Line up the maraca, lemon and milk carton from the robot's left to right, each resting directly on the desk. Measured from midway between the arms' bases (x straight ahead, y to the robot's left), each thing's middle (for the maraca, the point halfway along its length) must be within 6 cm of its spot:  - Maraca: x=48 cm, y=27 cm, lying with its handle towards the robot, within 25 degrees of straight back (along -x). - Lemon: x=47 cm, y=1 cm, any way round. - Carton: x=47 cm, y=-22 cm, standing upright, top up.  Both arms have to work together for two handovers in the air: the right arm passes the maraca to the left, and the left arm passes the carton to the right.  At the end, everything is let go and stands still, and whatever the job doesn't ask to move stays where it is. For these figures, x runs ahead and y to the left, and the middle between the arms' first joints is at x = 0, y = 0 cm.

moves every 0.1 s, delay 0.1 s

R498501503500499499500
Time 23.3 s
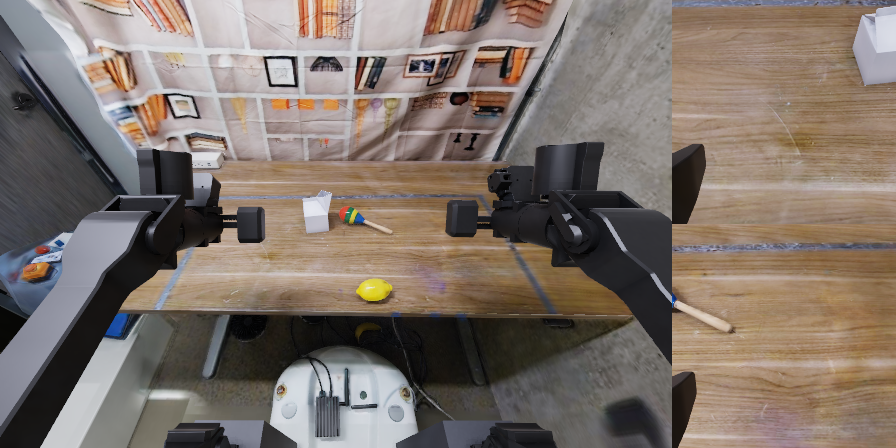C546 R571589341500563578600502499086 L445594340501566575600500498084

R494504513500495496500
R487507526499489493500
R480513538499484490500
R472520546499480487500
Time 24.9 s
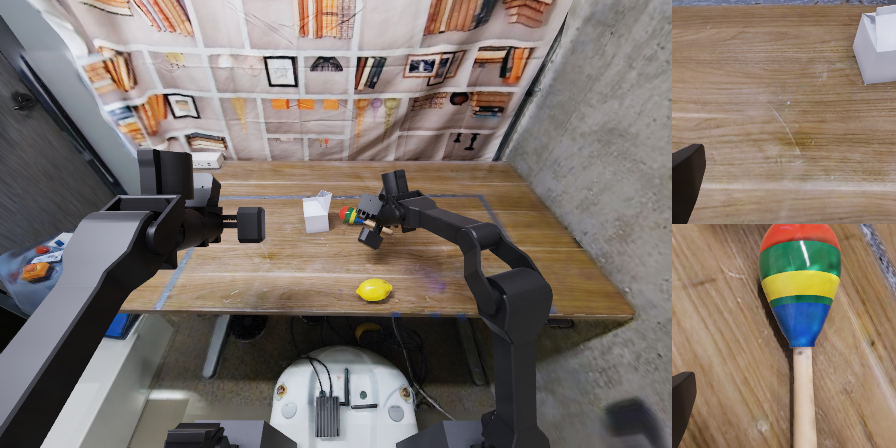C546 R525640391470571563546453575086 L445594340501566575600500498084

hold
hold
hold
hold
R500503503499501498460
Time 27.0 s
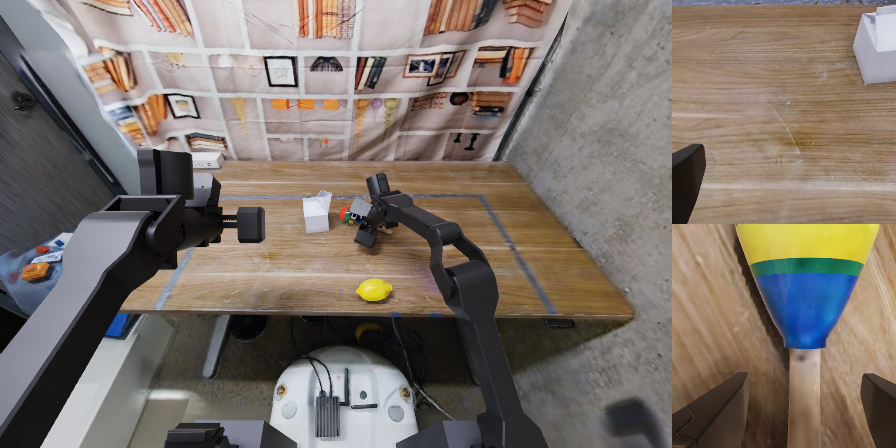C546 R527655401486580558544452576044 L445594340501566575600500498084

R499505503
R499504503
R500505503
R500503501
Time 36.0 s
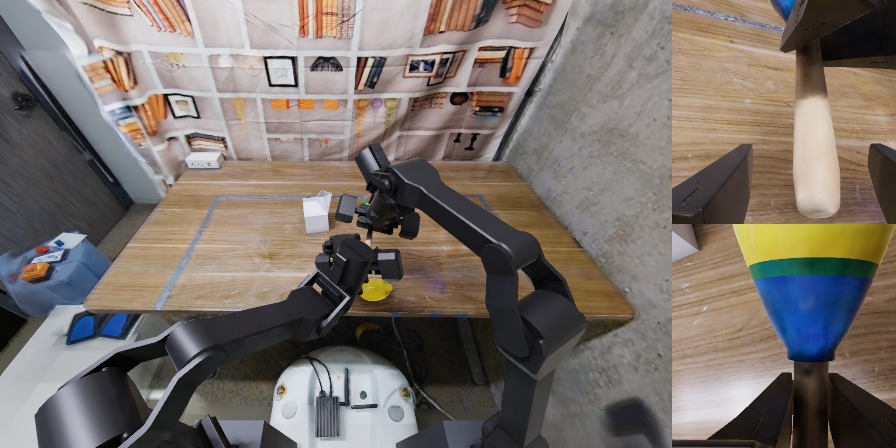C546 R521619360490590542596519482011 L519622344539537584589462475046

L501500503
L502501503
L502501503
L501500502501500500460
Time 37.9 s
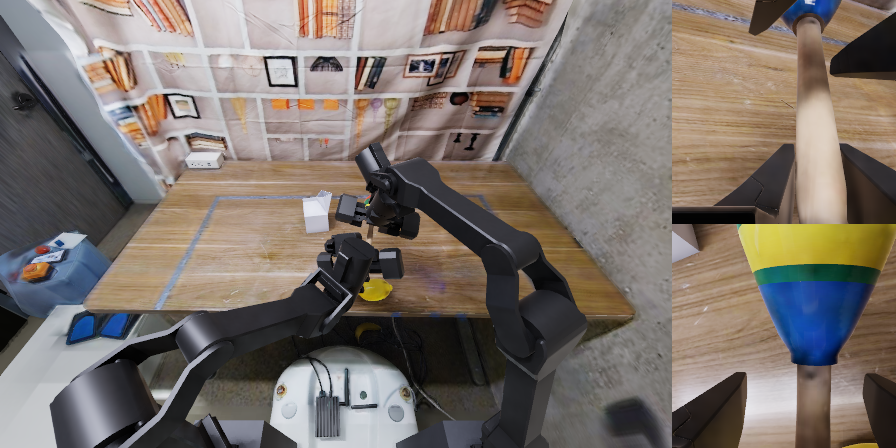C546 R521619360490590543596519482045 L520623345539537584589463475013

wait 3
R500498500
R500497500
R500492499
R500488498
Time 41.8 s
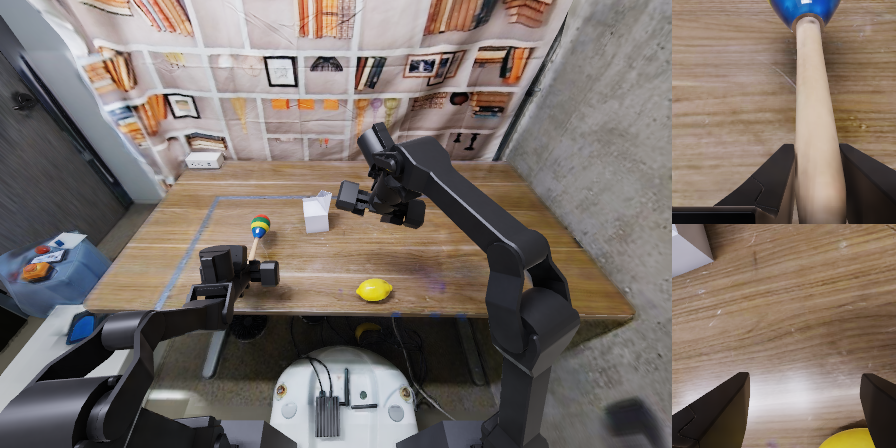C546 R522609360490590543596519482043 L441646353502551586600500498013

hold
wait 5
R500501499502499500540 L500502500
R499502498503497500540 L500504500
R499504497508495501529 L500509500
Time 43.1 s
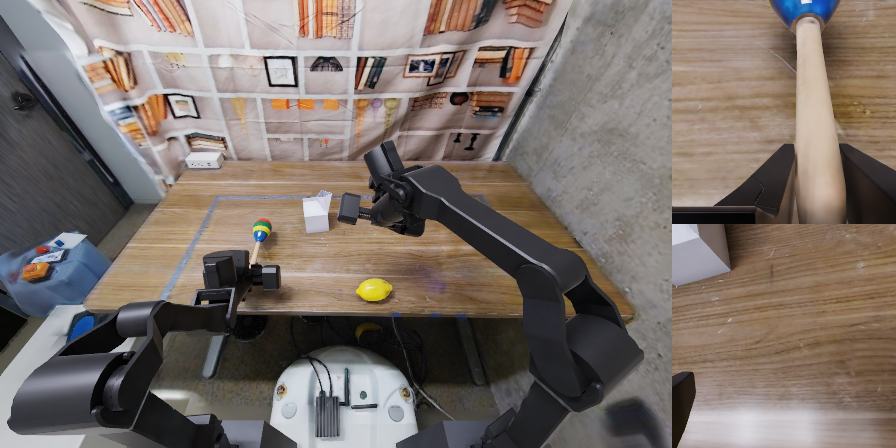C546 R521612358483582555597523496087 L441651353502551586600500498013

R500507495513492502500 L500513500
R498508494515491502500 L500514500
R498506496511493501500 L500510499
R498505496512492502500 L500506500
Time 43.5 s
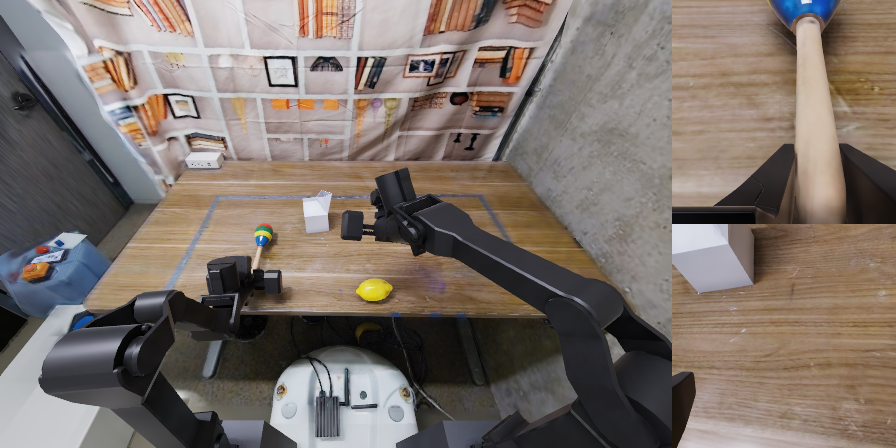C546 R521616356475571566597524511087 L441656353502551586600500498013

R499508495515490502500 L500506500
R498511493518489502500 L500504500500500500532
R498509493518489502500 L500501500500500500532
R498510493517489503500 L500500500500500500529
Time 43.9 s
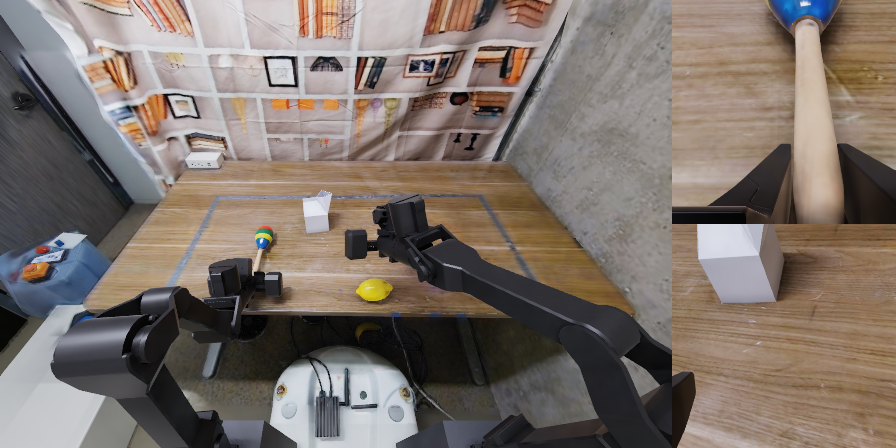C546 R520619353464555575593522529087 L441658353502551586600500498026

R498510493517489503500 L500500500500500500507
R499506496511493501500
R498504496510494501500 L500496498500500500540
R498505496512493502500 L500491497500500500540
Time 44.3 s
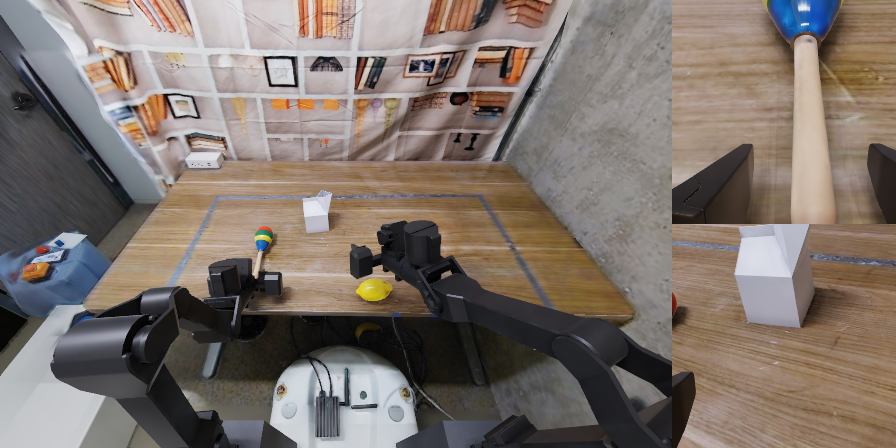C546 R520623351453539579588517544087 L441658353502551586600500498058

R499506495511493502500 L500491497500500500528
R499503496508494501500 L501492497500500500507
R499503497506496500500 L501492497
R500503498505497500500 L501492496
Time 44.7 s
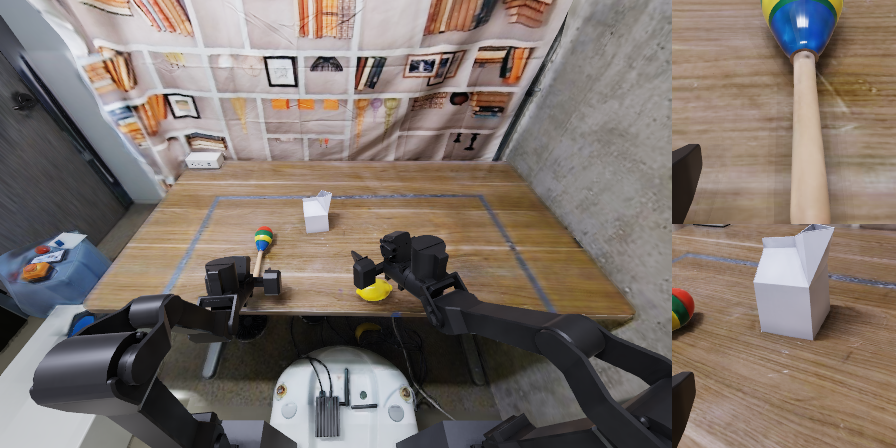C546 R519625350446528579584513553087 L441654352502551586600500498086

R500502499505497501500 L501493497
R500502499504497501500 L500495497
R499502498504497501500 L500495497
R499501498503498500500 L500495498
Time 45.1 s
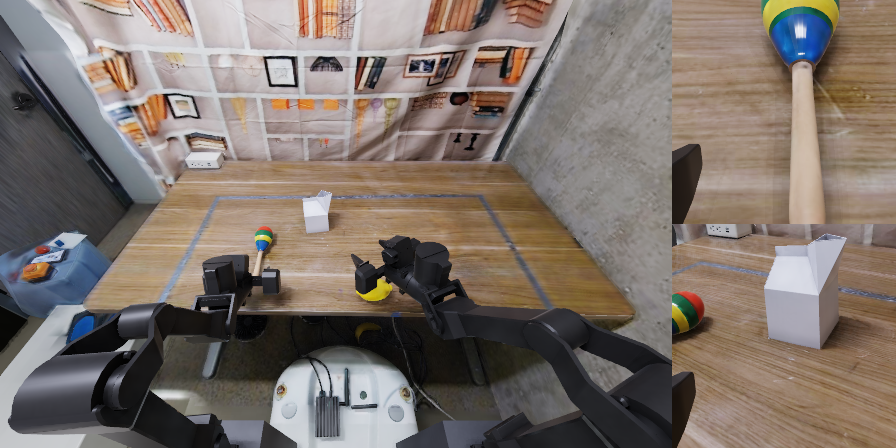C546 R519626349442523578581510557087 L441652351502551586600500498086

R500501499503499500500 L500497497
R500501499503498500500 L500495498
L500497499
R500500499502499501500 L501498499
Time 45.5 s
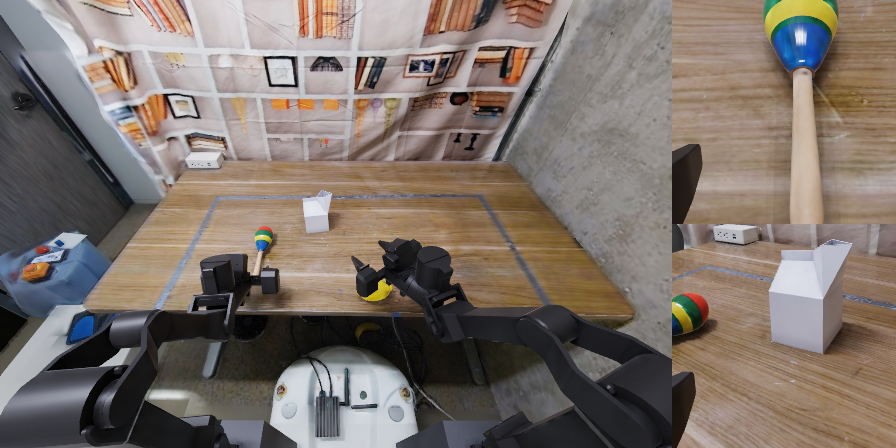C546 R519626349440520578580508560087 L441650350502551586600500498086

R500502499503499501500 L501497498
R499501499504498501500 L500496498
R499502499504497500500 L500496498
R500503498504497500500 L500496497
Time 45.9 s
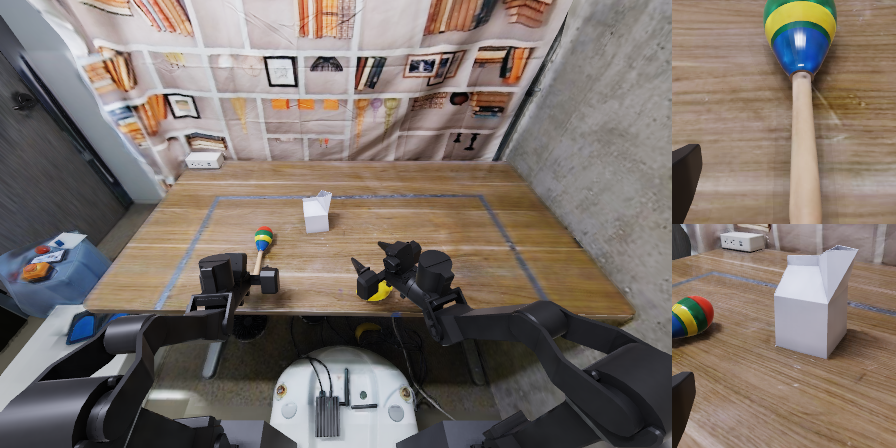C546 R519627348438516577579506562087 L441648350502551586600500498086

R500502498504498500500 L500496497
R501501499503499501500 L500497498
R500501499503498501500
R500502499503498500500
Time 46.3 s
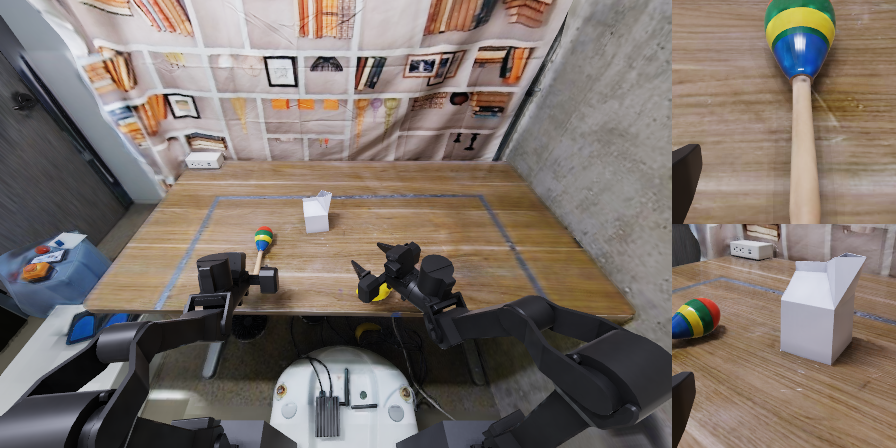C546 R518628347436512576577504564087 L441647349502551586600500498086

hold
hold
hold
hold
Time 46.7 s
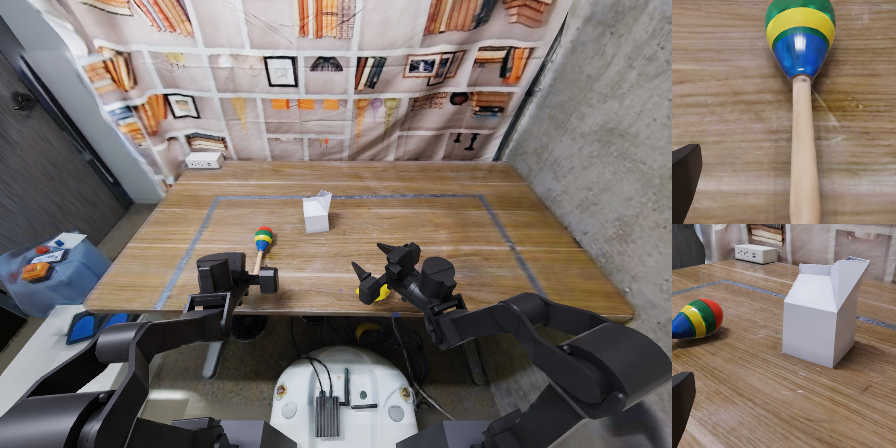C546 R518628347435511575576502565087 L441647349502551586600500498086

L501500501
L502498507499500499500
L505497514497499499500
L507496520496499498500
L509496525496499498500
L512495529495498498500
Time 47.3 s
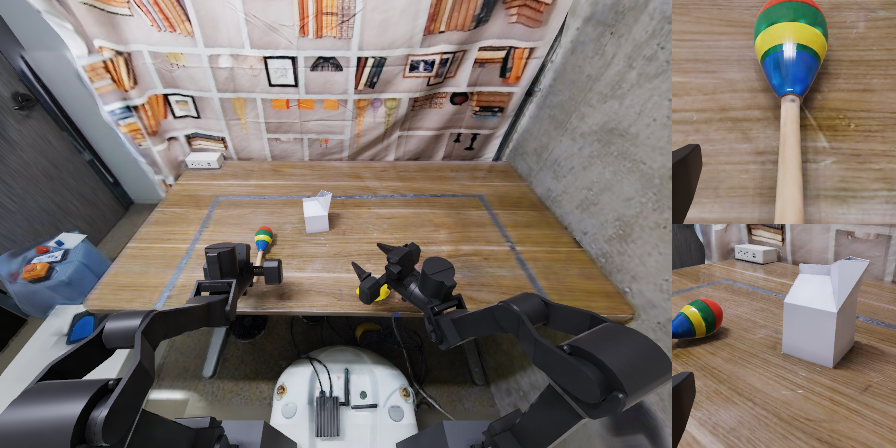C546 R518628347435511575576502565087 L443646355502554584600498499086

L517495532494498498500
L519494534493498498500
L522494534493498498500
L525493533493497498500
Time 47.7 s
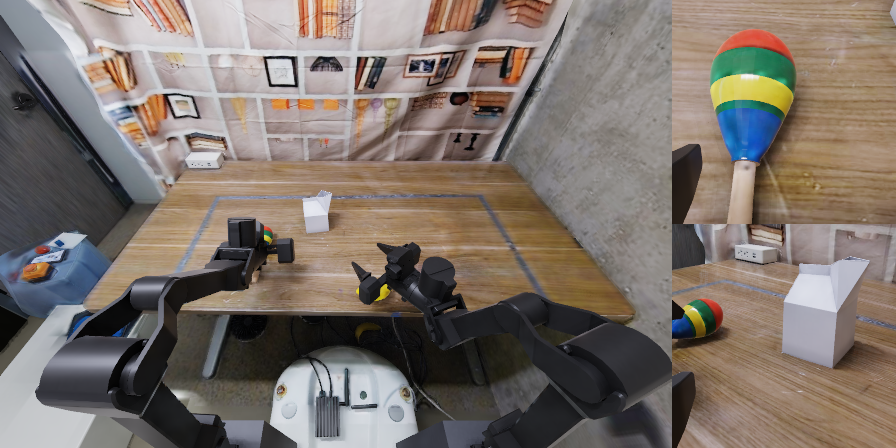C546 R518628347435511575576502565087 L450644367501561579600496502086

L528491532493497499500
L530492529493497500500
L531492526494497500500
L532493523494497500500
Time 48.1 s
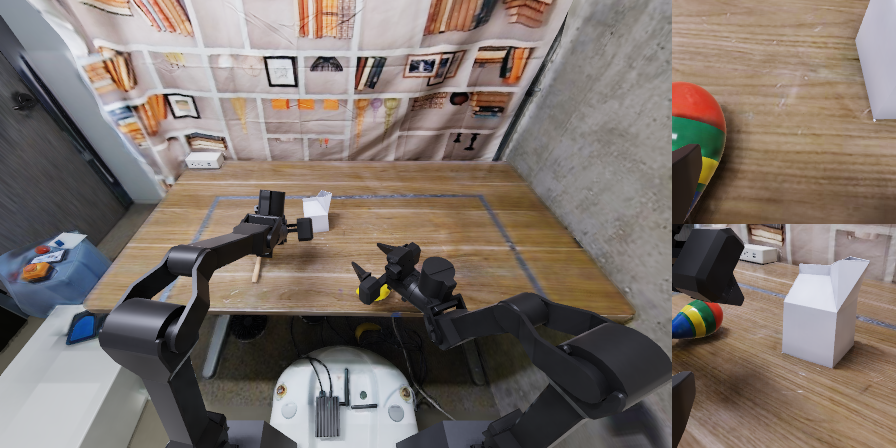C546 R518628347435511575576502565087 L462641379499569573600495506086

L532494519494498501500
L532493515495498501500
L529494511496498502500
L525495509496498502500
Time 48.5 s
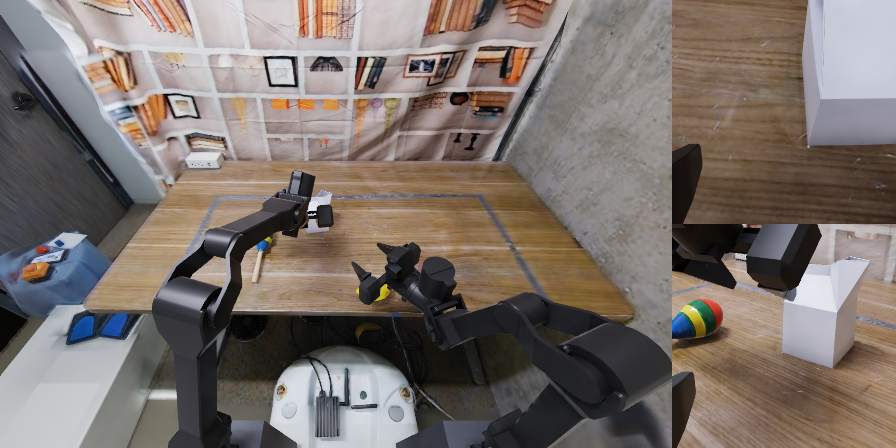C546 R518628347435511575576502565087 L474638386495574567600498509086

L522495506497498501500
L518497504498498501500
L513498502
L508499501499500501500
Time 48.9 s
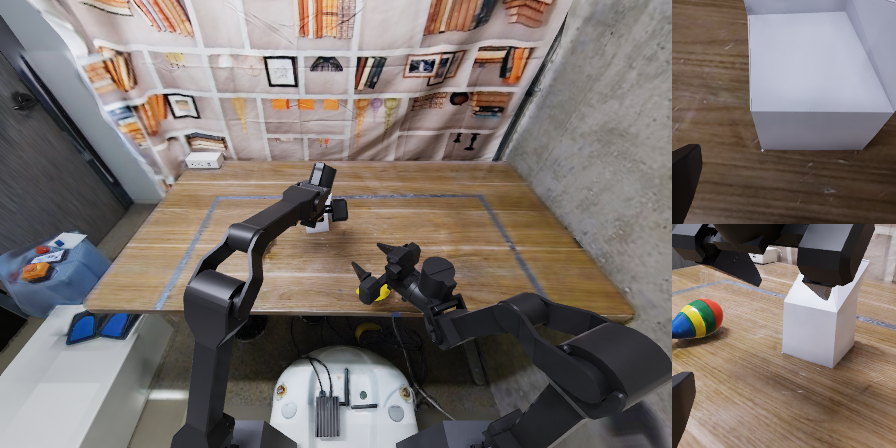C546 R518628347435511575576502565087 L483637388492576565599500512086

L503500501
hold
hold
hold
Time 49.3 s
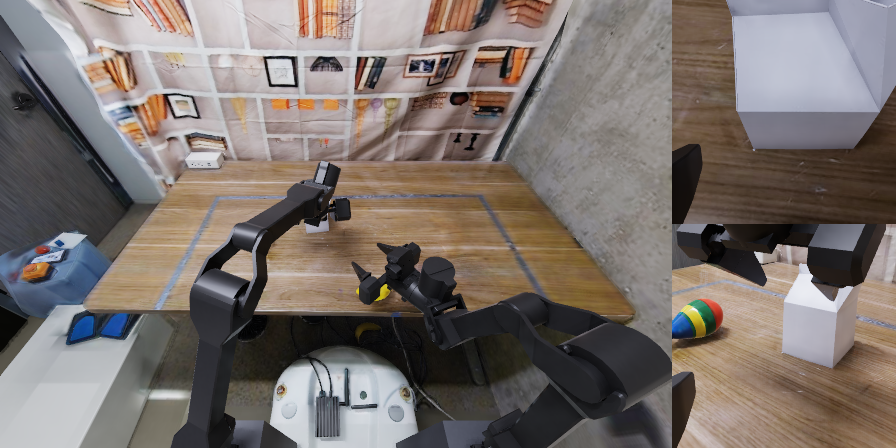C546 R518628347435511575576502565087 L484637388492576564599501512086

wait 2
L501503502
L500503505
L500507508
L499508510
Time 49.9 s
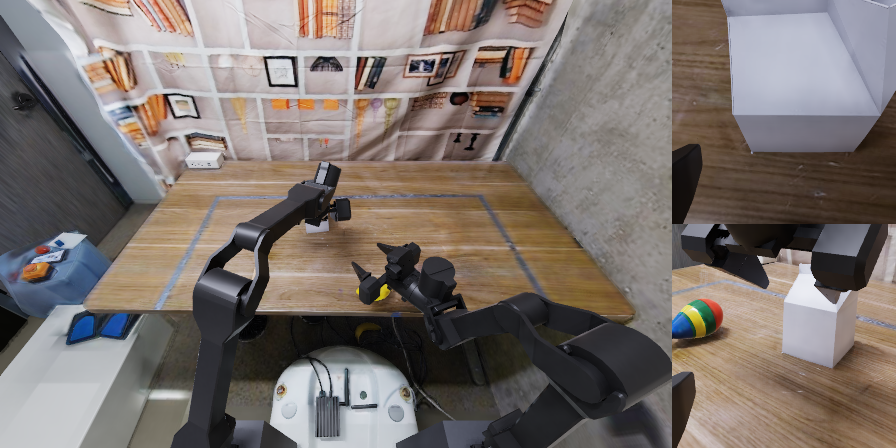C546 R518628347435511575576502565087 L484638389492576564599501512086

L498510511
L499510511
L499511511
L499511511
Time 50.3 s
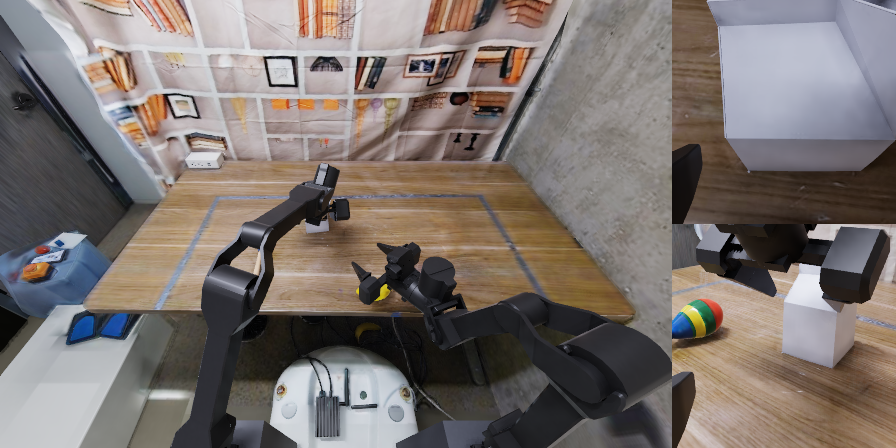C546 R518628347435511575576502565087 L483642394491577564599501512086

L499510510
L500505506
L499506505
L500507507
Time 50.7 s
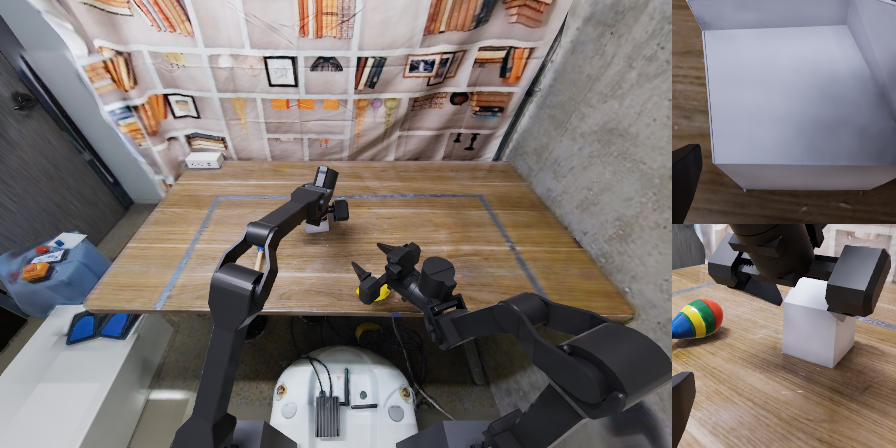C546 R518628347435511575576502565087 L483645397491577564599501512086

L500508508
L499508507
L499504504
L500504504
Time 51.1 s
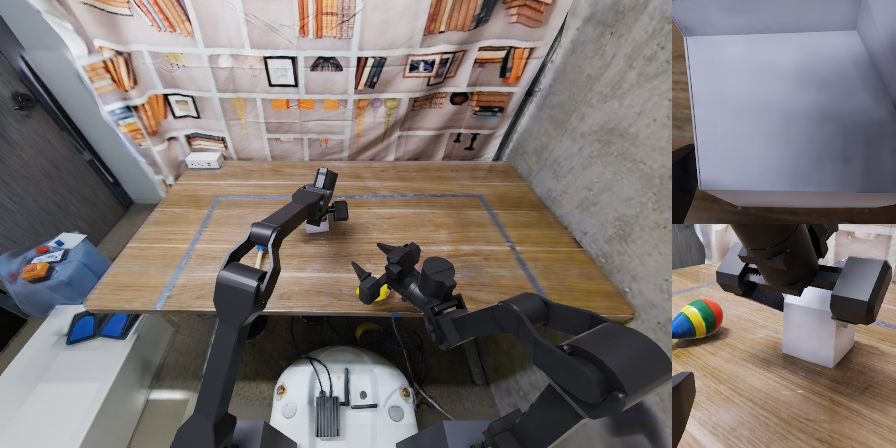C546 R518628347435511575576502565087 L483648399491577564599501512086

L500505504
L501504503
L500501501500501500468
L501500500500501500468
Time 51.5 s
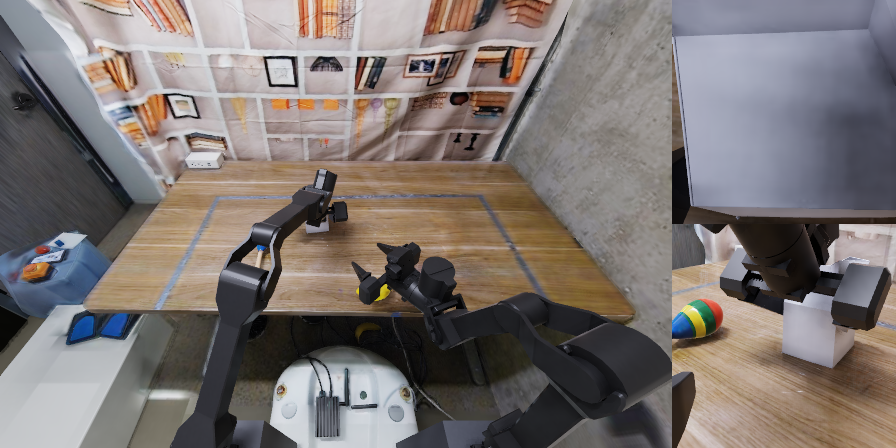C546 R518628347435511575576502565087 L483650400492577564599501512074

L500499501500500500481
L500500500500500500485
L500500501500500500485
L500500500500500500485
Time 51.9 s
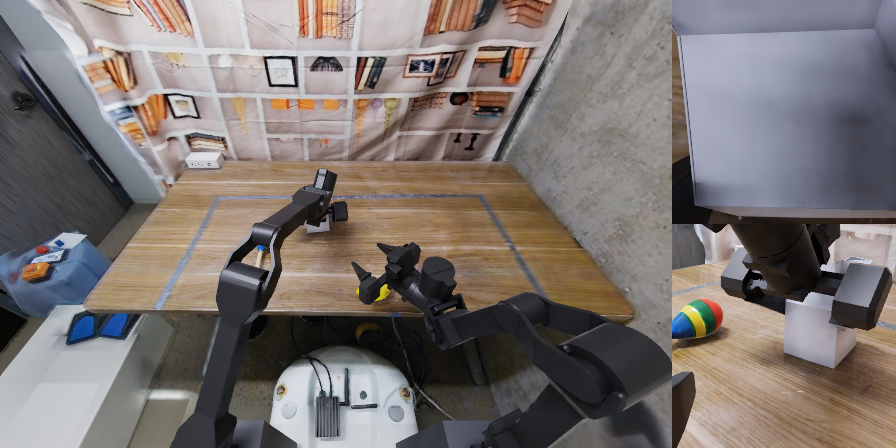C546 R518628347435511575576502565087 L483650400492577564599501512070

L500495501
L500490500
L501486500
L501484500
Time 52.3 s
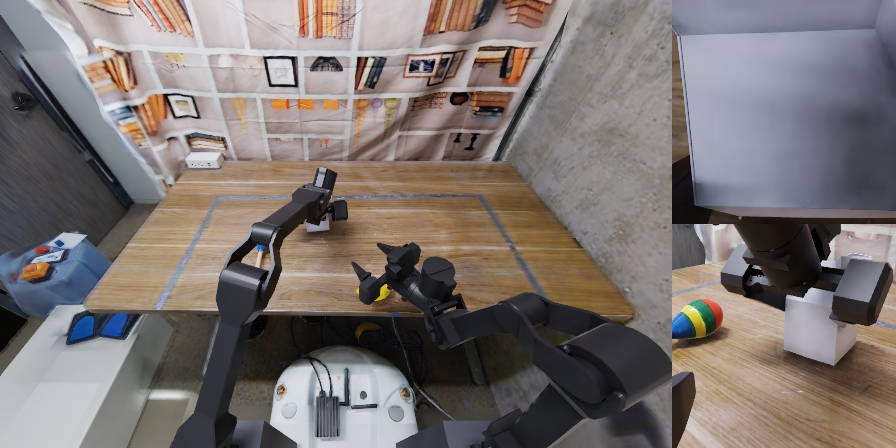C546 R518628347435511575576502565087 L483648401492577563599501512070

L501490500
L500493500
L501496500
L500498500
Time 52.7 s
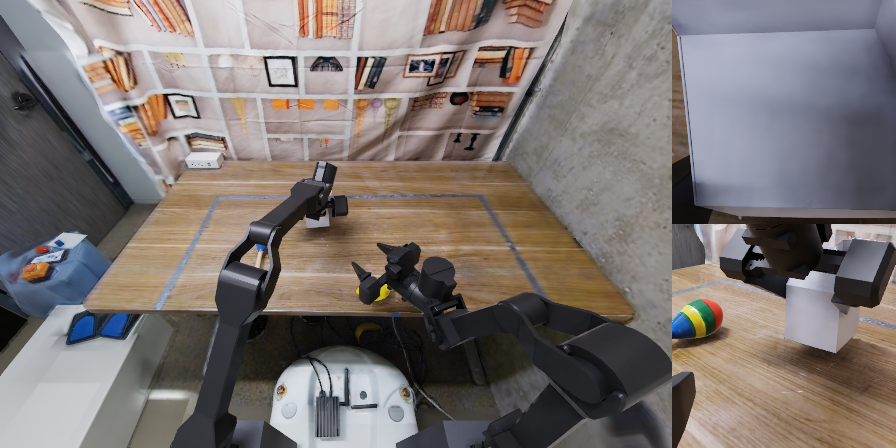C546 R518628347435511575576502565087 L483644401492577564599501512070

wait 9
L501498498499502500490
L508495491498508500490
L513490481497516500490
L520484471496525500490
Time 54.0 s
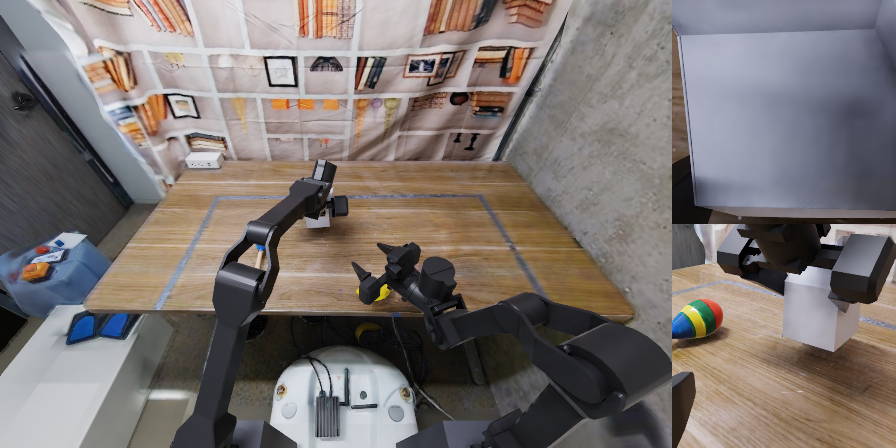C546 R518628347435511575576502565087 L484643398496578563600501505070

L523482462496530500490
L525481454498533500490
L525482448499534499490
L522483446501534498490
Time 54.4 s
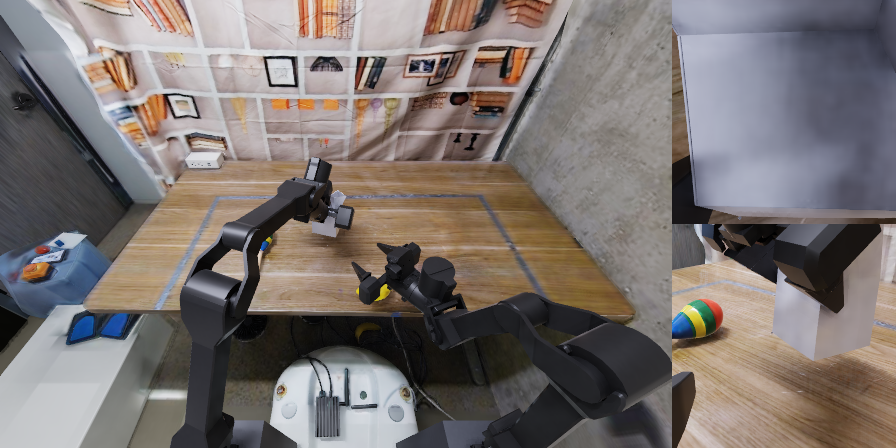C546 R518628347435511575576502565086 L492635382521581555594499465070

L519485447503532498490
L516487452504527497490
L512491461503521498490
L507495476502513499490
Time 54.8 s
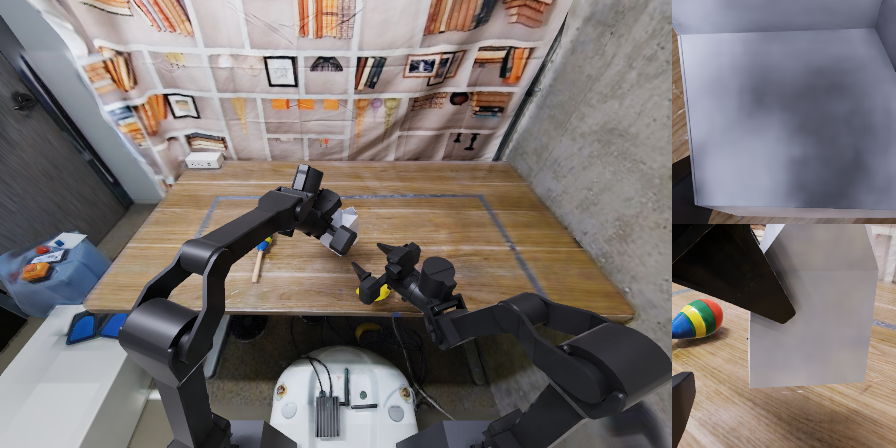C546 R518628347435511575576502565086 L499629363545578544572498430070

L503497491501505499490
L500500498
hold
hold
